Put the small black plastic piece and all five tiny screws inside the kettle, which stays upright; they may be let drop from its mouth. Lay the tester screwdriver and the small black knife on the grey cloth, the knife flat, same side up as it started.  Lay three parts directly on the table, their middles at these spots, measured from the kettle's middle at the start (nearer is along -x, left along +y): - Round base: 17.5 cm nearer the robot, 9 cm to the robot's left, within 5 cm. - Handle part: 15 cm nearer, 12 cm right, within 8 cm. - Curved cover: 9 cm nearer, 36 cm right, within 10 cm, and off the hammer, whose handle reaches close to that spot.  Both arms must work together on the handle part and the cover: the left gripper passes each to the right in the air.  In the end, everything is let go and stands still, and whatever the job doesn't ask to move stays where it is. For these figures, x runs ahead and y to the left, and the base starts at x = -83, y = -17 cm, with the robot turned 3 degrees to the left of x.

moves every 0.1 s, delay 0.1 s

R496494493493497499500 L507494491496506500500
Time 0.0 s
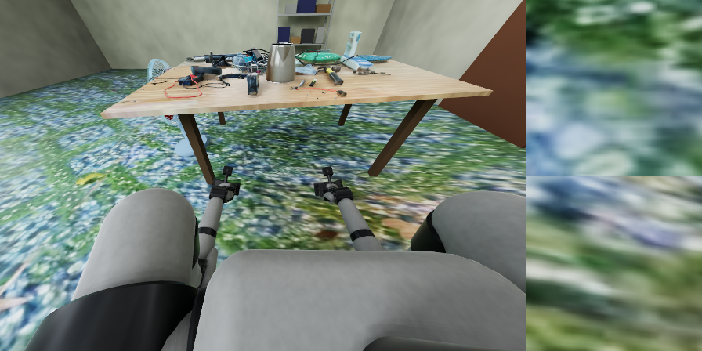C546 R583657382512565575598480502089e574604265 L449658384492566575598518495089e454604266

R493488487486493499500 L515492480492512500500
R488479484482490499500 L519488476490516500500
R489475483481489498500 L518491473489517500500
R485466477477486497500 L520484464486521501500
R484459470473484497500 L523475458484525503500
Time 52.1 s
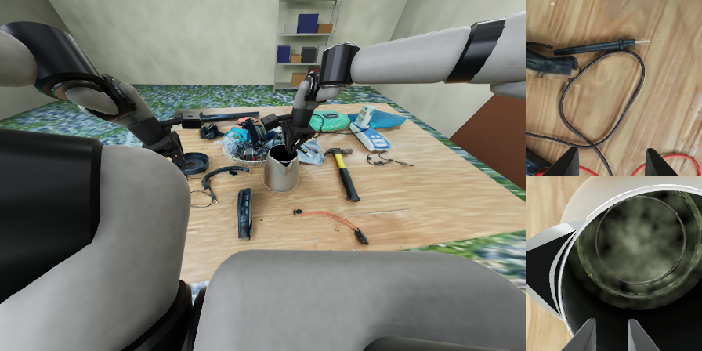C545 R524575345485599496474500597014e590503283 L447570326523597510541500409030e427490238

R527511451502502496505
R528519447502502496500
R526520449503502496500
R525523450502501496500e519499470
R524524451502501496500e516500472
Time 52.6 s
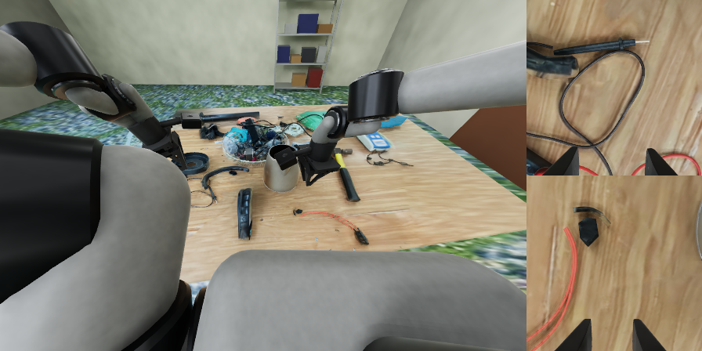C545 R535584317493600497474501596018e599498267 L447570326523597510541500409030e427490238

R522528453503501496500
R520531454503501496500
R512531465503501497500
R507531474502501498500
R501525486e492503518
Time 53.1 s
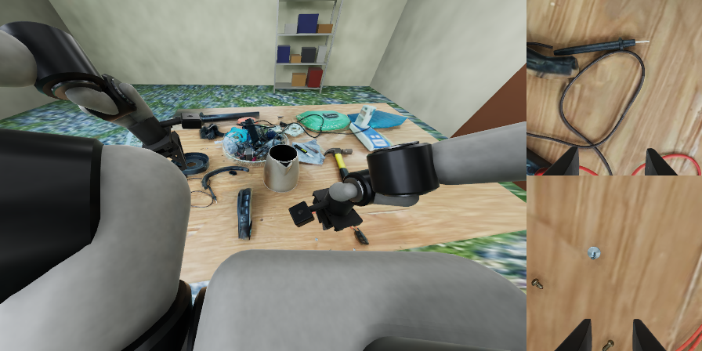C545 R544600294500600500475500597018e604500260 L447570326523597510541500409030e427490238

R498520492e489501520
R497508502
R498502503
hold
hold
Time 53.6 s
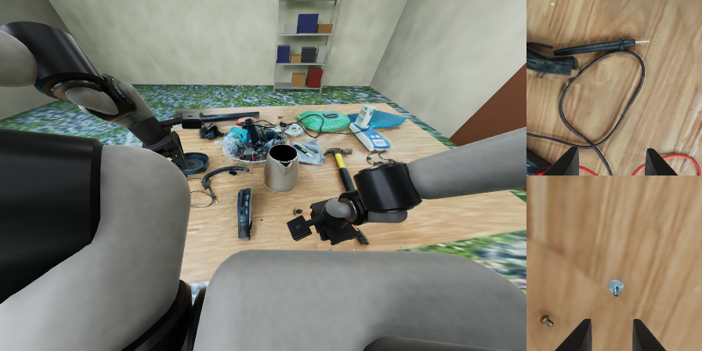C545 R543607291500600500474500596018e601502265 L447570326523597510541500409030e427490238

hold
hold
hold
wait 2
R498504499
R495509499
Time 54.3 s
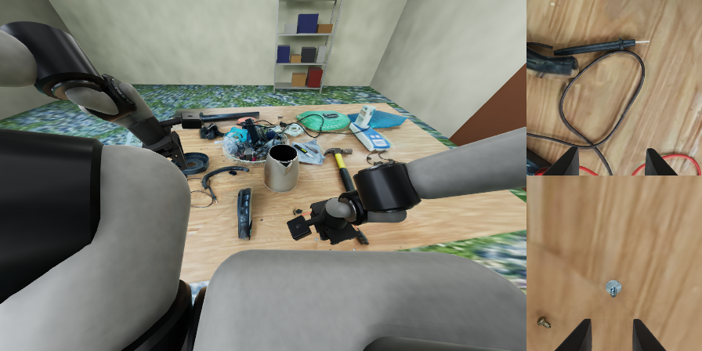C545 R543608291500600500474500597018e601502266 L447570326523597510541500409030e427490238

R496509498
R497506500
R499505501e492496507
R500505501e491494506
R500503501
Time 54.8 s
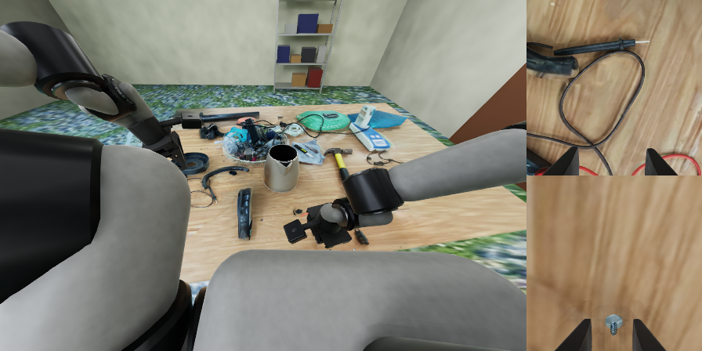C545 R541612290500600500475500597018e600505272 L447570326523597510541500409030e427490238

R500502501
R500502500
R500503499
R500502498500500500481
R501501498500500500481e496496501
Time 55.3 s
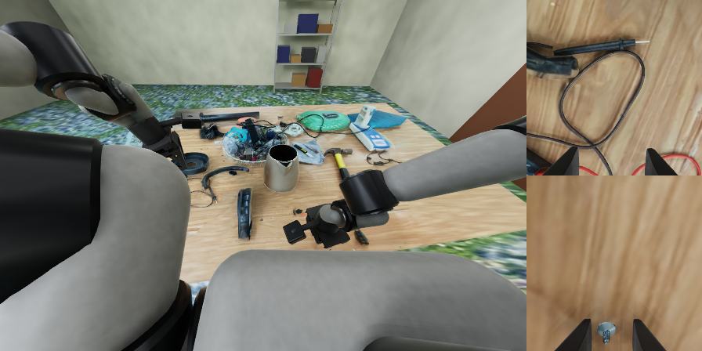C545 R541613291500600500475500597013e598505273 L447570326523597510541500409030e427490238

R500500500500499500492e496496501
R501500499500499500494
R501500500500500500494
R501500499499500500494
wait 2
R500491502
R500482504
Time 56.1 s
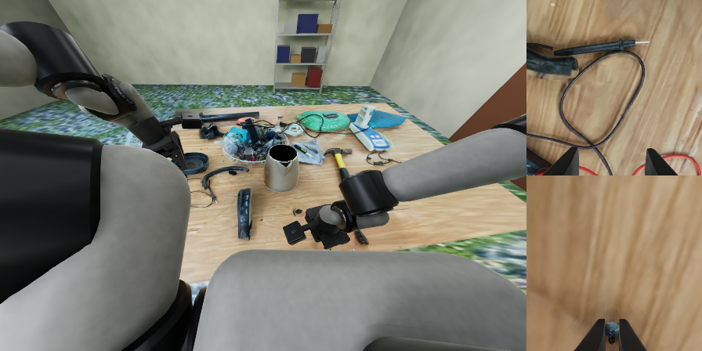C545 R541613291500600501474500597006e597503273 L447570326523597510541500409030e427490238

R495468517500500501494
R489459529500500503494
R486452542501500504494
R488451548500501503494e491479486
R485451552500501503494e488484497
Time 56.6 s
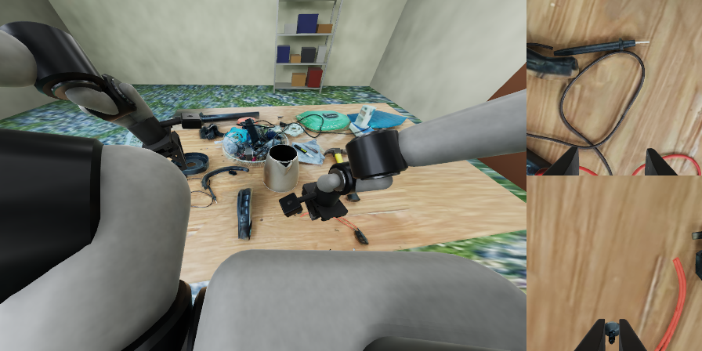C545 R537597303496600499475500597006e596496266 L447570326523597510541500409030e427490238

R484454552499500503494
R480460552498499504494
R481466553498500504494
R479474555498499505494
R478480557497499505494
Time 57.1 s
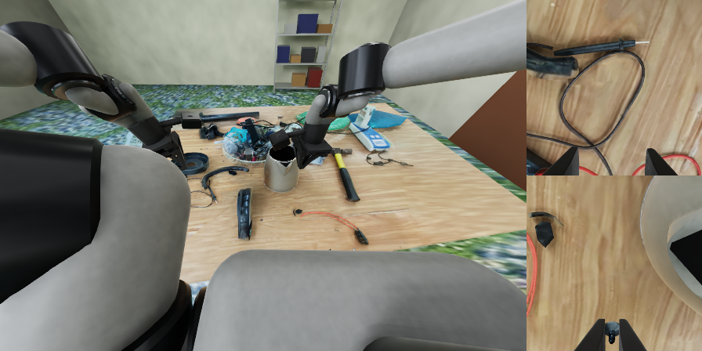C545 R529575333489599499477498597006e590493272 L447570326523597510541500409030e427490238

R481498551497499503494
R482512543498498503494e484526538
R488522520497498501494e493523526
R494523504497499501494
R500511499
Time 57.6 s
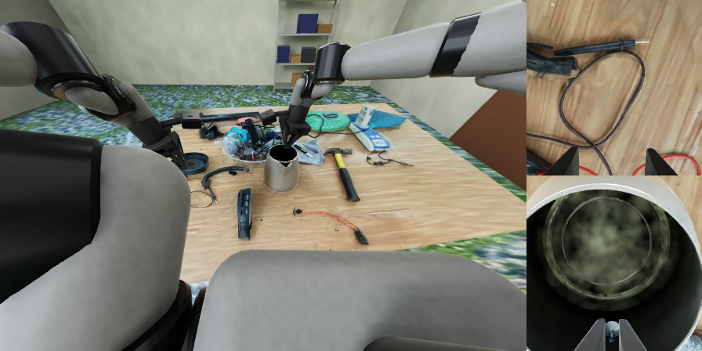C545 R522577354482598497477499597006e583502287 L446570326523597510541500409030e427490238

R501503500
hold
hold
R501500500501499499514
R501500500500499499513
R501500500500500499511
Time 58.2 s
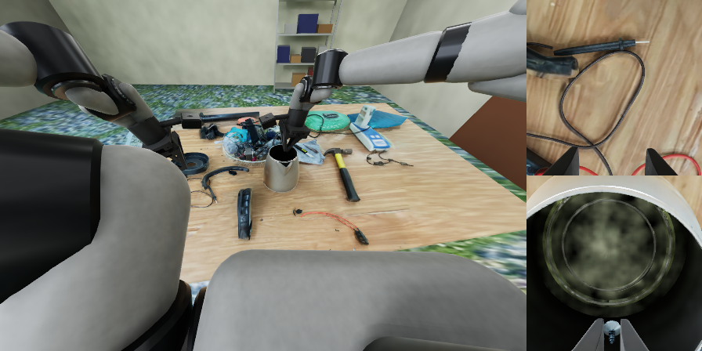C545 R522578354482598496477499597012e583503288 L447570326523597510541500409030e427490238

hold
hold
hold
R503491496
R505482494500501499500
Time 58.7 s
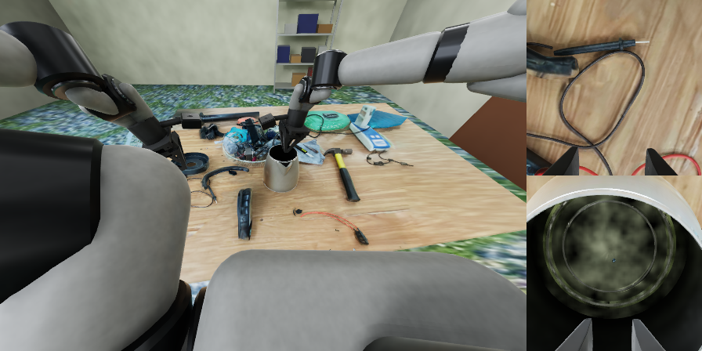C545 R521579354483598496476500597017e583503287 L447570326523597510541500409030e427490238

R515482482500505498500
R525486471501509498500
R535500459501512496500
R541507455501514496500
R542514450501515496500
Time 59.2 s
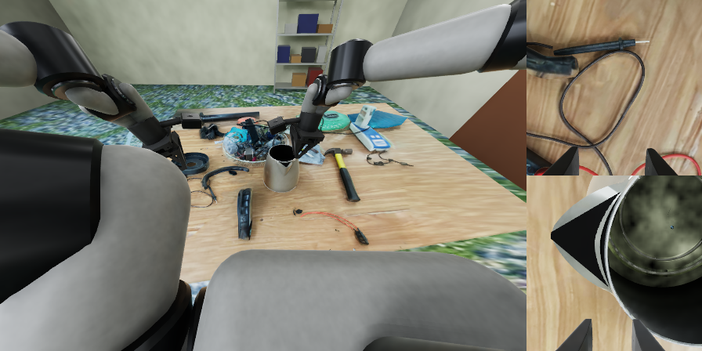C545 R531577339487599498487500599017e590497277 L447570326523597510541500409030e427490238

R542517451502515496500
R541520450501515496500e528503464
R541522451500515496500e526506465
R539528450499515496500
R539533449499515496500
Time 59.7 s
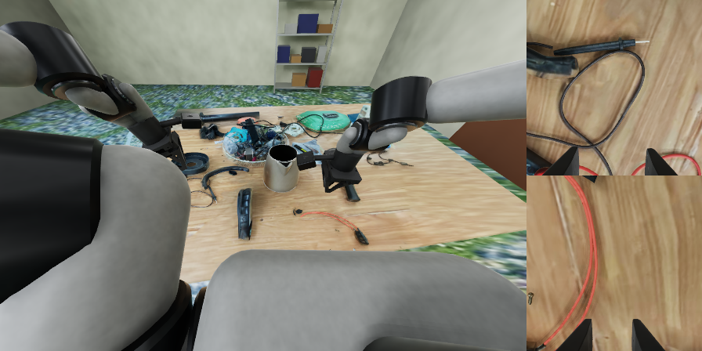C545 R549586316495600502509499600017e601496260 L447570326523597510541500409030e427490238

R527533459500512497500
R521536467499510498500
R508529482499505499500
R500522491498503500500
R498509499
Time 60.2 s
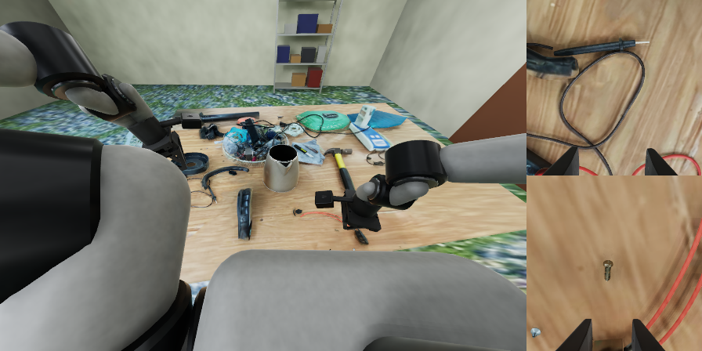C545 R562605297501600501528499596017e608503254 L447570326523597510541500409030e427490238

R499502501e496497504
R499498502e496495500
R499497503
R498497502
R499498501
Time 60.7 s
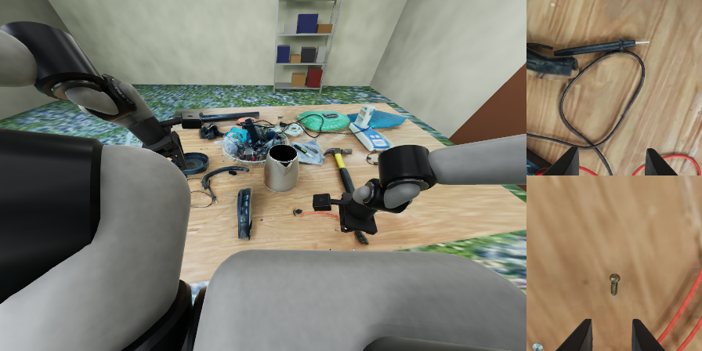C545 R561607296501600499528500596017e607503257 L447570326523597510541500409030e427490238

R499498501
R499498501
R499498502
R499498502
R499498501
R499498501
R499498501
R499498501
R499498501
R499498501
R499498501
R499498501
R500498501
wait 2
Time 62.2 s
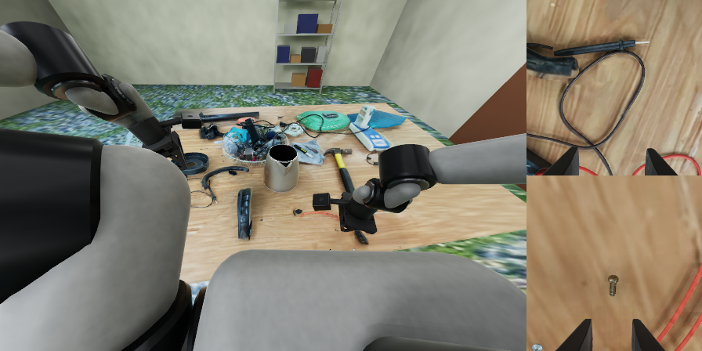C545 R561607297500600500528500596017e607503257 L447570326523597510541500409030e427490238

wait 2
R497504500
R494509501
R495511500
R496509500
R498507500
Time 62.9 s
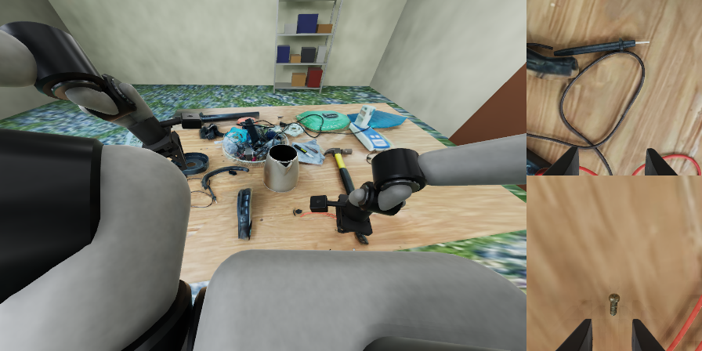C545 R560610297501600500528500596017e607505260 L447570326523597510541500409030e427490238

R499507500e496499507
R499506500e495497506
R501504500
R500502502
R501503501
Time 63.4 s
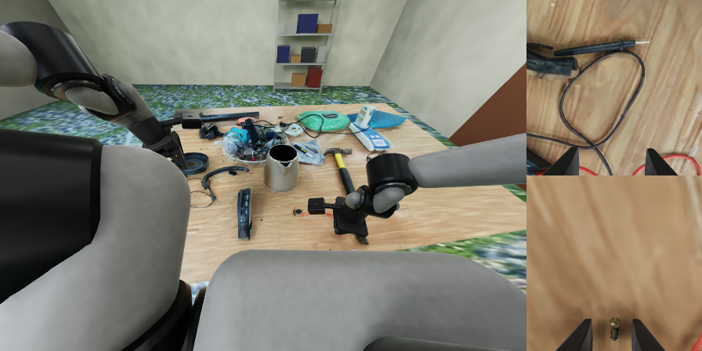C545 R559613297500600500528500596017e606505263 L447570326523597510541500409030e427490238

R501503499500500500482
R501502498500500500482
R501502498500500500494
R501502497
R501502497
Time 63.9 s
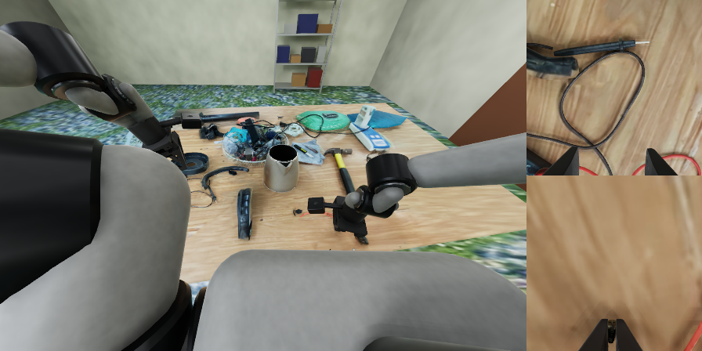C545 R559613298500600501528499596003e606505263 L447570326523597510541500409030e427490238

R501502497
R501502497
R501502497
R501494497
R500486497
R498475503499498500496
R496468508500496500496
R488462523502491502496
R482460529502488503496
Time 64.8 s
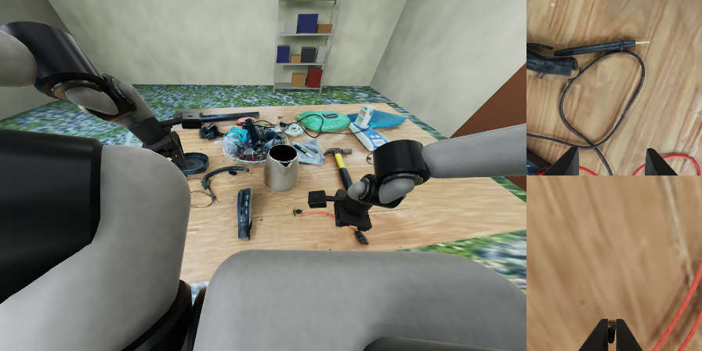C545 R557604299498600499523501597003e604501259 L447570326523597510541500409030e427490238

R473462539502483505496
R469466545501480506496
R466469547500481506496
R465470546500483505496
R464471545500486504496
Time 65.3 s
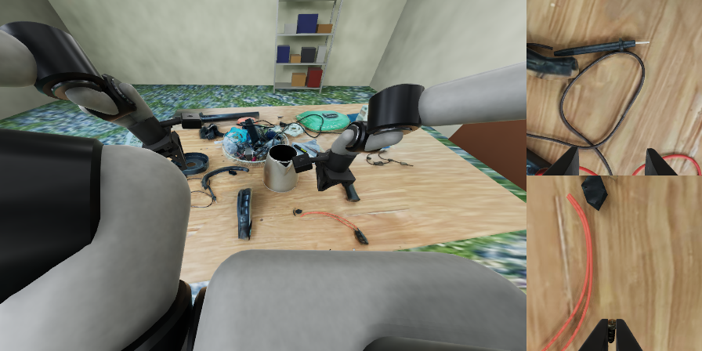C545 R543587320488599500494499600003e599495262 L447570326523597510541500409030e427490238

R464474543498489503496
R463476544498492502496
R462477545499493501496
R466492537498494501496
R470506530498496501496
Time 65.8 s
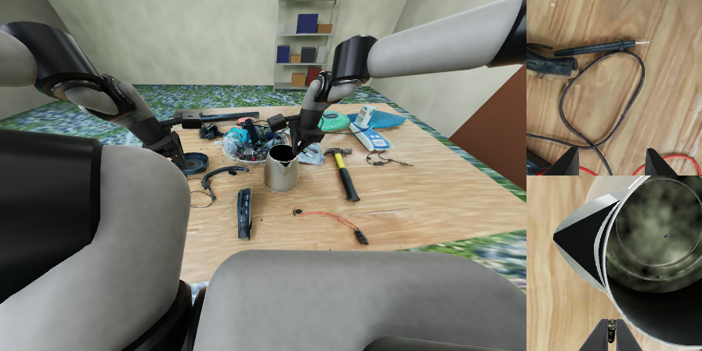C545 R526573345483599499479498598003e588497278 L447570326523597510541500409030e427490238

R483517514498498500496
R492519503
R496510500
R498503501
hold
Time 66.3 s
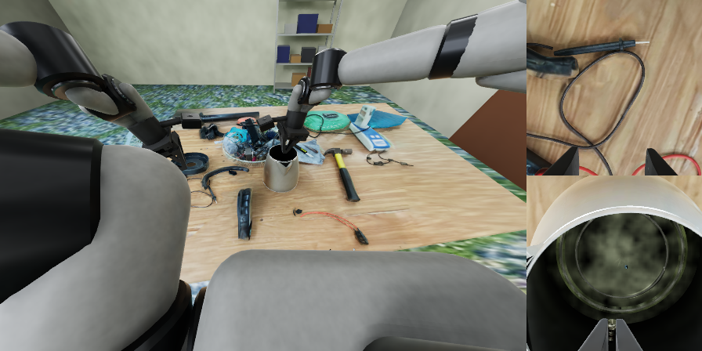C545 R520578351483598496476500597003e582501286 L447570326523597510541500409030e427490238

Re503503502
Re503503502
hold
R502499501
R502498501
